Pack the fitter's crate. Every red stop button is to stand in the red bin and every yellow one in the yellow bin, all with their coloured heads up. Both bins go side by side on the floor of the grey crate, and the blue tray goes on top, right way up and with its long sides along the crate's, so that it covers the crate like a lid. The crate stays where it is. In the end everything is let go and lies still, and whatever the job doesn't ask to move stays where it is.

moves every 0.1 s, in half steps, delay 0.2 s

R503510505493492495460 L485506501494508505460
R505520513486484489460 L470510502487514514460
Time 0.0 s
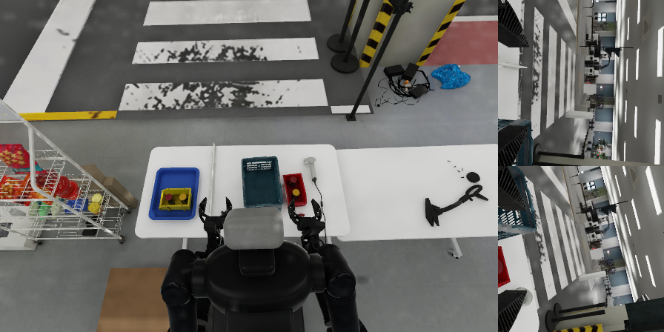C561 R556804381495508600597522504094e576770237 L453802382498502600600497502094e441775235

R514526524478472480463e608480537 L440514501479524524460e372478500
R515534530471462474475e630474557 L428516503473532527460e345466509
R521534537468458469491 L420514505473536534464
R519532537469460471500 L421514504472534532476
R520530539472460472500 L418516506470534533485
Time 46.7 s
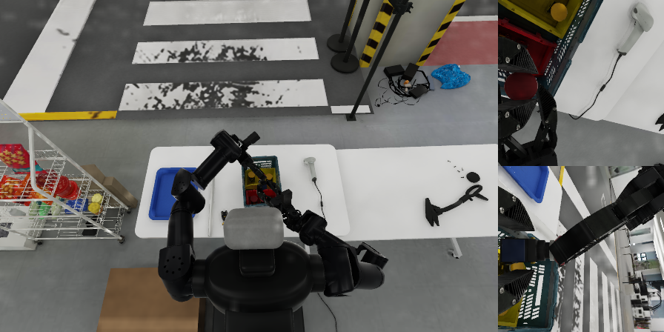C561 R509809396450529582587516547051e607766289 L511801402560577477533451419033e440734345

R598482464467488465500 L540568477533520499490
R605490487467486465500 L553592473544526498490
R618498507468488463500 L561604462547530499490e471570461
R619496513468488463500 L559606461547532501490e480562461
R621498517466488464500 L537586468536524500490
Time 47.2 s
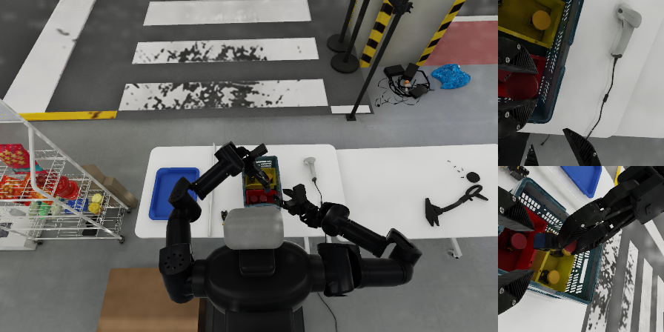C561 R531810385455563563585510551051e624745293 L519816400557582492521476405033e435745341

R623498521468490463500 L525568474524518499490
R595494519476492470500 L509534491512508501490
R563494513481494480500 L504512494
R529498503489498492500
R508498503
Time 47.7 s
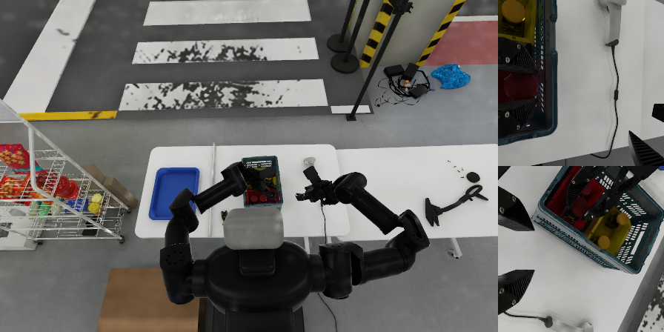C561 R558812386473589537581500558051e625735304 L525832395556583503506500400033e432754334

R498502496
R501504497
R501504497
R501504497
hold
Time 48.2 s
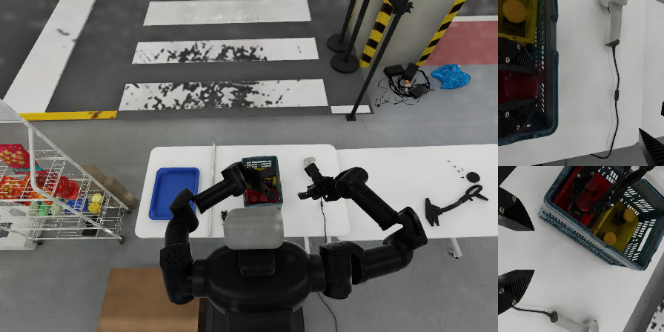C561 R560811387475590535581500558051e624735306 L525832395556583503506500400033e433754334

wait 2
L502526499
L502554499
L497576495
L495578494
L495564496
L495554496
L496542497
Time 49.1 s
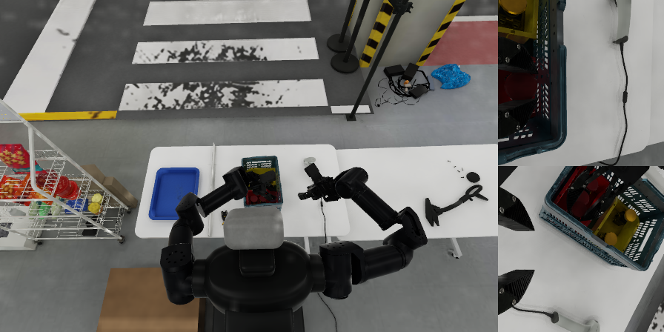C561 R560811386475590535581500558051e624735306 L526844396557582503506500400033e438757333

L496536497
L496526497
L496522497
L496518497
L498516496
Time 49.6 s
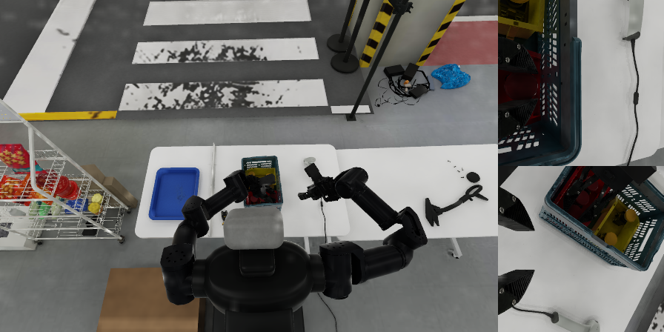C561 R560811386475590535581500558051e624735306 L526852396557582503506500400033e443759332

L498510496500500500514
L498508496500500500514
L498506496500500500511
L496506497500500500506
L496504497
